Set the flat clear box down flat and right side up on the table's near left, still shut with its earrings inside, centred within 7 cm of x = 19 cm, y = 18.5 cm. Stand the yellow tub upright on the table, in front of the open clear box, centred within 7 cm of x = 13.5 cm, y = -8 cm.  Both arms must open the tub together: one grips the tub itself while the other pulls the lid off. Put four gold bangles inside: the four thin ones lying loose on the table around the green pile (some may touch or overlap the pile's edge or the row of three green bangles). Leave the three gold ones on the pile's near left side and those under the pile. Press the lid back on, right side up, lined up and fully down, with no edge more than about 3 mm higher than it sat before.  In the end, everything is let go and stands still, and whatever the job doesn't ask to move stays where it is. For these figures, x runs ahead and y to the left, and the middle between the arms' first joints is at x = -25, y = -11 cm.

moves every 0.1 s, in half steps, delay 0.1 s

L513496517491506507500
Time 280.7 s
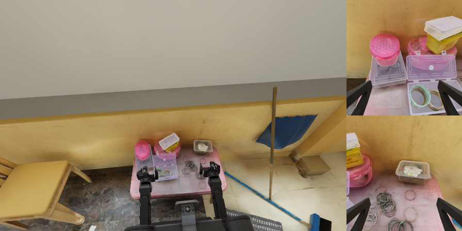C546 R561765379490534594599502510099e584779265 L452765370494535594600497507099e449779254

R508502499 L525488536484514517500
R508502499 L535470561486520525500
R506502499 L536468568483520529500
R504502498 L536476566480520526500
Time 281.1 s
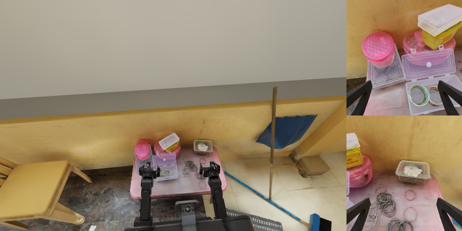C546 R561765380490534594599502510099e584779265 L457763376498546589600508498099e446778265

R504502498 L540480564478522526500
L536480566480522526500
L536482566480520526500
L536488566478520526500
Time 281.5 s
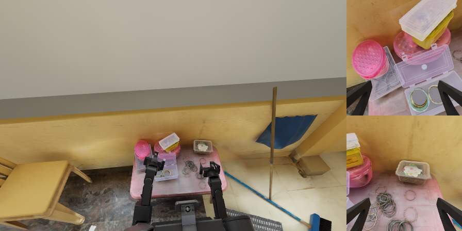C546 R561765380490534594599502510099e584779265 L465760387502561580596523481099e442772285

L538490568478522526500
L540494570476520526500
L542496568476520526500
L532500545485514515500
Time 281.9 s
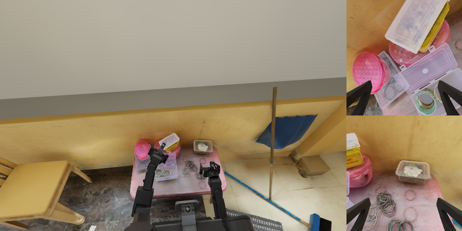C546 R561765380490534594599502510099e584779265 L471758399499573568586535464099e441762304

L536502543485514513500
L540512548478518518500
L534502545485514515500
L538492550487512513500
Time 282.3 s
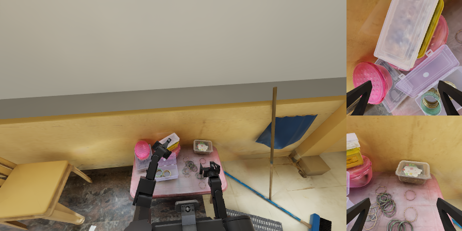C546 R561765380490534594599502510099e584779265 L477759408496581559578540451099e443753317

L538510552480516518500
L536514545480514516500
L534500543485512513500
L529508539485512515500
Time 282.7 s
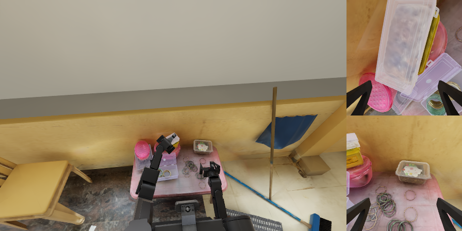C546 R561765380490534594599502510099e584779265 L483758417492586551569542440099e448742328

L529514539485510515500e524426550
L525504530489508511500e519436540
L514504523491508511500
L510506521491506509500
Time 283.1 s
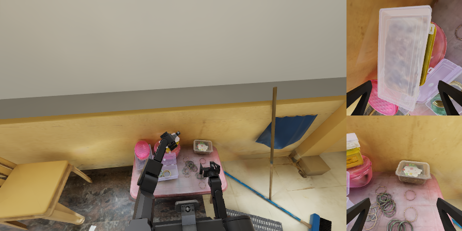C546 R561765380490534594599502510099e584779265 L487760423489589544561541433099e452731336

L515504517493504507500
L515500515495504506500
L511498515495506508500
L507500515495504508500
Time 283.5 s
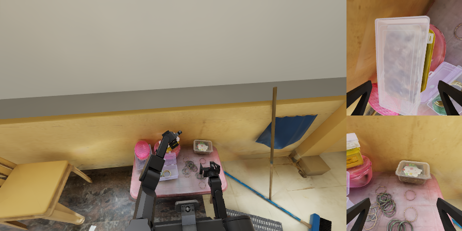C546 R561765380490534594599502510099e584779265 L490761426487591540558540429099e456724340

L509496515495504508500
L507498511497504506500
L503498506
L500498504e499482506
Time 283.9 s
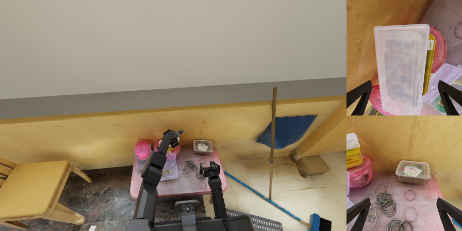C546 R561765380490534594599502510099e584779265 L491761428486591538555539426099e459719342

L500498504e499484506
L495492506
L491492505
L491492505
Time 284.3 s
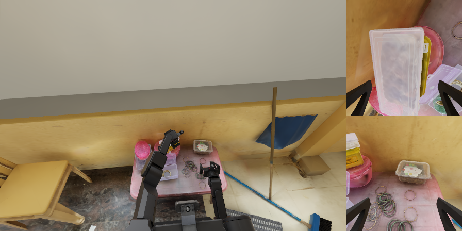C546 R561765380490534594599502510099e584779265 L493761428486592538554539425099e459718343

L496494504
L496494504
L496498502
L494500501
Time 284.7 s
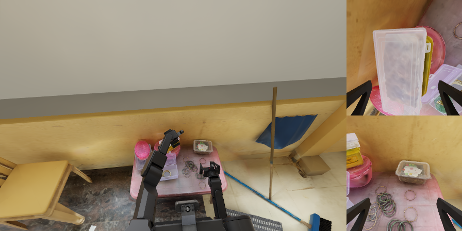C546 R561765380490534594599502510099e584779265 L493760428485591538554540426099e459717343

L496502500
hold
hold
hold
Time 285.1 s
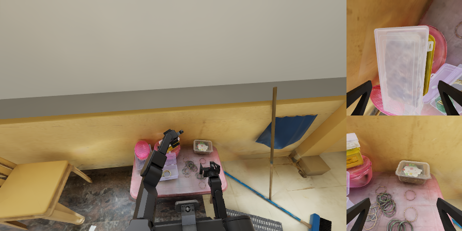C546 R561765380490534594599502510099e584779265 L492760428485591538554540426099e459717343

hold
L496512504
L489524507
L483528507
L485524507
L491516505
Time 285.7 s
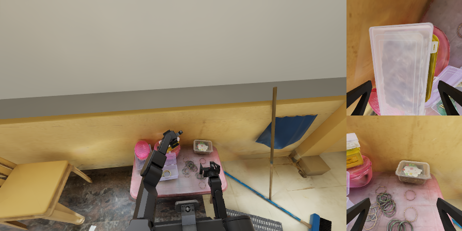C546 R561765380490534594599502510099e584779265 L490765429486591539554540426099e459716343

L498512504
L500512504
L502512502
L508508499
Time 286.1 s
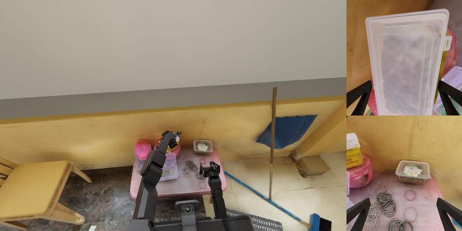C546 R561765380490534594599502510099e584779265 L487768430485591538555540426099e459715343

L514508495
L517510491e506502501
L519508490e502506498
L513508491
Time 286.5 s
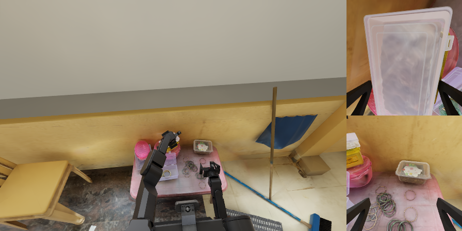C546 R561765380490534594599502510099e584779265 L488768430484591538555540427099e459715343

L511510493
L507512493
L507512495
L504508496
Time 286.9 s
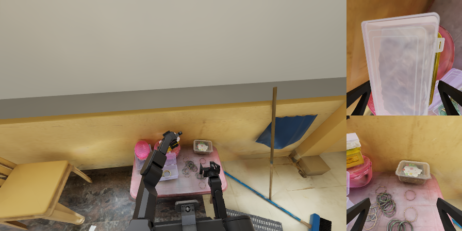C546 R561765380490534594599502510099e584779265 L490768430485591539554541426099e459715343

L502504496
L502502498
L502502498
hold
